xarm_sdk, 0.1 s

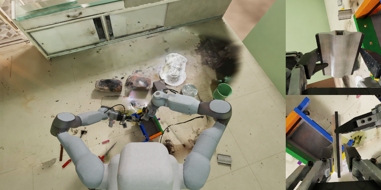R 387 -10 318, -13 32 -94, 37 89 26, 21. L 365 11 287, -12 -96 -25, 14 23 -96, 74. Camera 46 15 1509, 41 -2 -91, 0 -100 2
right.set_servo_cartesian([387.0, -10.2, 317.7, 164.6, -13.4, 161.4])
right.set_gripper_position(176)
left.set_servo_cartesian([364.9, 10.8, 286.5, -104.4, 5.9, 171.6])
left.set_gripper_position(623)

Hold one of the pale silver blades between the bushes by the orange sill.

right.set_servo_cartesian([385.9, -8.9, 313.8, 164.7, -13.4, 161.4])
right.set_gripper_position(178)
left.set_servo_cartesian([365.0, 10.7, 286.6, -104.4, 5.9, 171.6])
left.set_gripper_position(504)
